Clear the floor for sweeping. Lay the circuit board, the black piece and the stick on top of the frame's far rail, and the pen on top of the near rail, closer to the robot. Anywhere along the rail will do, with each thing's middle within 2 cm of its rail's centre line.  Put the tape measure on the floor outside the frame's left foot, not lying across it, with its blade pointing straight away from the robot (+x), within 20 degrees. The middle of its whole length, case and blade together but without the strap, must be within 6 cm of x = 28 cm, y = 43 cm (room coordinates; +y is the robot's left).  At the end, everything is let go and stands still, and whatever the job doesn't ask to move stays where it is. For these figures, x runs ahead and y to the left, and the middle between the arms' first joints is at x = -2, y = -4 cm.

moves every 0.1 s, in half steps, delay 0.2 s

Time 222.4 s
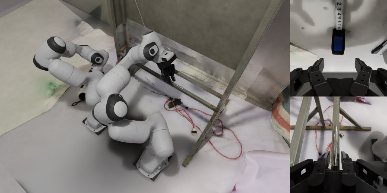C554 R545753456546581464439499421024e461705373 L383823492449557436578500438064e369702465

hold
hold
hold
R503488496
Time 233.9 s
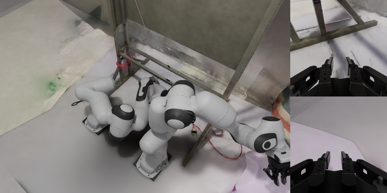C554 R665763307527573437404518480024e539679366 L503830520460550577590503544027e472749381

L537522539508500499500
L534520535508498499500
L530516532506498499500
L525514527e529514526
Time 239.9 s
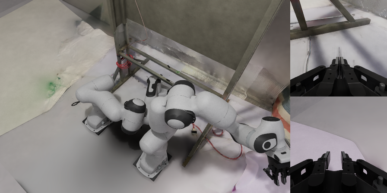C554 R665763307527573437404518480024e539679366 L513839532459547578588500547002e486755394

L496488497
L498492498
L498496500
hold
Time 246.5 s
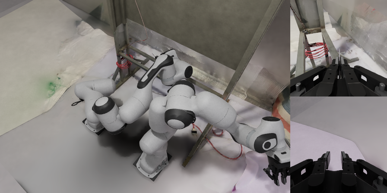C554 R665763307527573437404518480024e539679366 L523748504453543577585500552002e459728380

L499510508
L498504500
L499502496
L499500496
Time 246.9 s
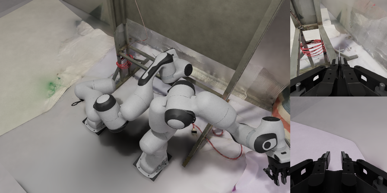C554 R665763307527573437404518480024e539679366 L523750506454546576585499552002e460726381

L499500496
L497498496
L497498496
L496498497
L496496497
L496496499
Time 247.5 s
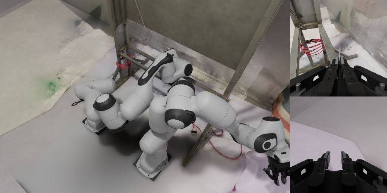C554 R665763307527573437404518480024e539679366 L524751506454547576586499552002e460726381

L496496501
L496496501
L498494502
L498494502
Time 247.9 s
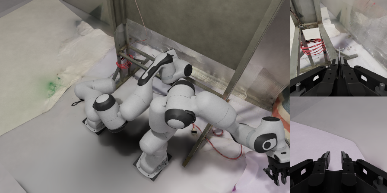C554 R665763307527573437404518480024e539679366 L523751506454547576586499552002e460726381

L500496500
hold
hold
hold
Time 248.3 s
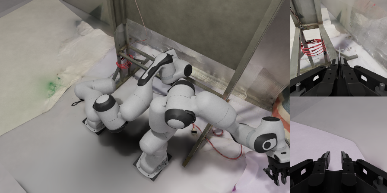C554 R665763307527573437404518480024e539679366 L523751506454546576585499552002e460726381

hold
L498504502
L496510503
L497512504
L498514502
L500514500
L502514498
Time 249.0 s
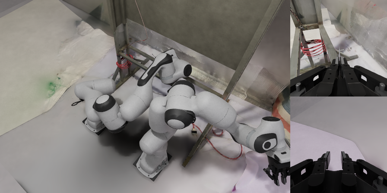C554 R665763307527573437404518480024e539679366 L523751506454546576585499552002e460727381

L504512497
L504512497
L504510499500502500517
L504510499500502500517
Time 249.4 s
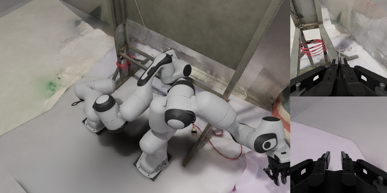C554 R665763307527573437404518480024e539679366 L522751506454546576585499552002e459727381

L502508498500500500516
L500506498500500500507
hold
hold
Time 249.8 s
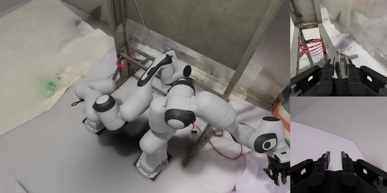C554 R665763307527573437404518480024e539679366 L523752506455546576586499551019e459727381

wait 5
L500492500
L500486500
L500472500
L500460500
L497454494
L492450487
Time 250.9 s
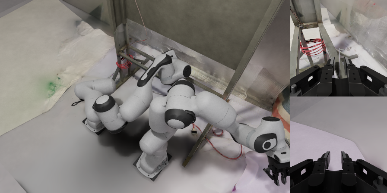C554 R665763307527573437404518480024e539679366 L523752506455546577586498552019e459727380

L483456476499500506500
L476460471499500508500
L470466468499498510500
L469472474499498510500
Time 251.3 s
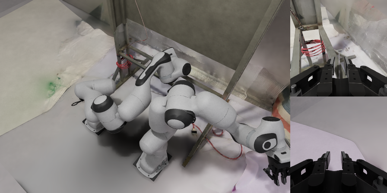C554 R665763307527573437404518480024e539679366 L523747505457547577586495551019e457726380

L468476480499496510500
L468478484501496510500
L468478486501496510500
L468478486501496510500
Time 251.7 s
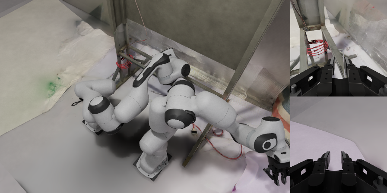C554 R665763307527573437404518480024e539679366 L521745501458548577586495550019e454726378

L468478484501498510500
L472478486499498510500
L475480489499498510500
L479482493499496510500e499506496
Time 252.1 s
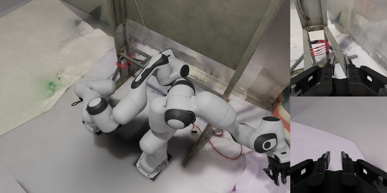C554 R665763307527573437404518480024e539679366 L519745499457547577586495551019e452727377

L480482497499496510500e502506498
L482484498499496510500
L482484500499496510500
L486486500501498508500
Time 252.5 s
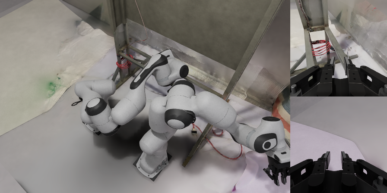C554 R665763307527573437404518480024e539679366 L518744498457547577586496550019e450727377

L492488501501498506500
L498494502
hold
hold
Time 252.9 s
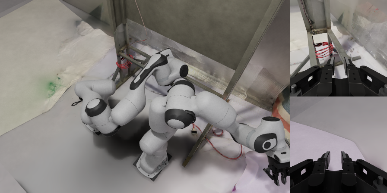C554 R665763307527573437404518480024e539679366 L516743498455546577586499551019e450728376

L504498501
L504500501
L504500501
hold
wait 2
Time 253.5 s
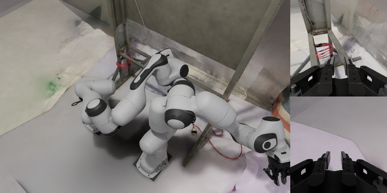C554 R665763307527573437404518480024e539679366 L516742498454545577586499552019e451728376

hold
hold
hold
hold
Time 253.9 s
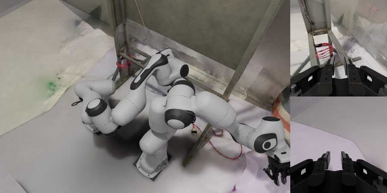C554 R665763307527573437404518480024e539679366 L516742498454545577586499552019e451728376

hold
hold
hold
hold
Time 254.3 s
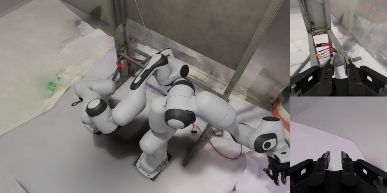C554 R665763307527573437404518480024e539679366 L516742498454545577586499552019e451728376

hold
hold
hold
hold
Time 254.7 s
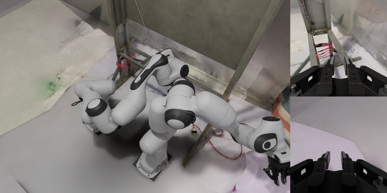C554 R665763307527573437404518480024e539679366 L516742498454545577586499552019e451728376

done
